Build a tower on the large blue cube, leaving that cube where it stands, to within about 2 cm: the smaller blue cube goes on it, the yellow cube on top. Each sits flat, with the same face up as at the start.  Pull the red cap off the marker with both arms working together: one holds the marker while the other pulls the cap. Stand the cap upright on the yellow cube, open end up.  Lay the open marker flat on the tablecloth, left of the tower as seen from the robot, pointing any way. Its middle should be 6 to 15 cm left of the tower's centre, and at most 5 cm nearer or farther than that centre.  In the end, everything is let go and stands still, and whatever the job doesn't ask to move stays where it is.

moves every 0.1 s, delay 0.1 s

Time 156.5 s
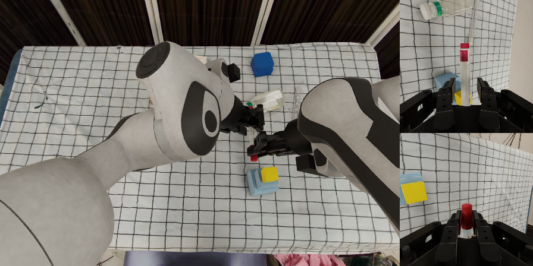C569 R529650296442582500418442501016e554542191 L529650311558582500582442499017e442550216

L499500499499499501481
L500500499499499501486
L500500499499499501486
L500500499500499501486
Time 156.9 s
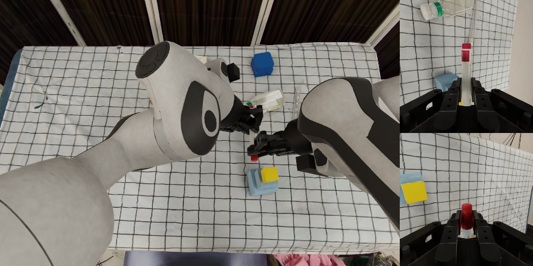C569 R529650297442582501418442501017e554542191 L529650311558582500582442499014e442550216

R499500493 L500500501
R499500487 L500500504
R499500478 L500500509
R499500470 L501499513
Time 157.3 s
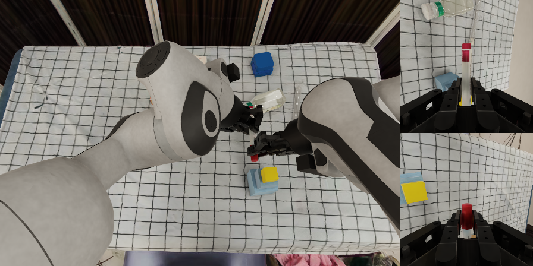C569 R529650296442582500418442501017e554542191 L529650311557582499582443500014e442550216

R499499461 L501499518
R499499454 L501498524
R498499449 L500498531
R497499444 L499499537503499499490
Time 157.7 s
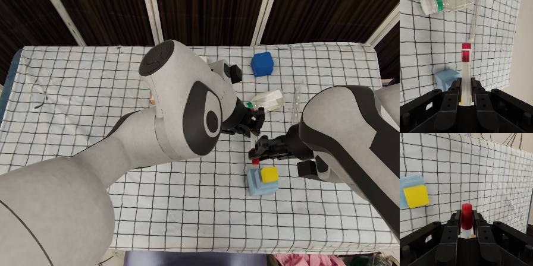C569 R529650291443582501418443500017e554541186 L529650311556583498583444500014e443551217

R498500451 L501500532
R500499462 L502502523
R505498478508497503490 L494513504500502506490
R510497491515494507490 L485522488500502511490
